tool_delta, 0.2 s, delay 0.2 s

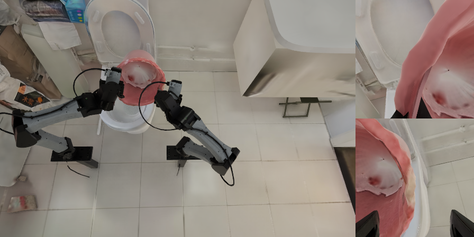R -12 823 470, -17 50 85, 95 31 1, 67. L -247 801 543, 3 25 97, 97 24 -9, 5. Camera 1505, 5 92 38, 100 -5 0

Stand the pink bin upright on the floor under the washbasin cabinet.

R501495563505497497501 L500500500500500500495
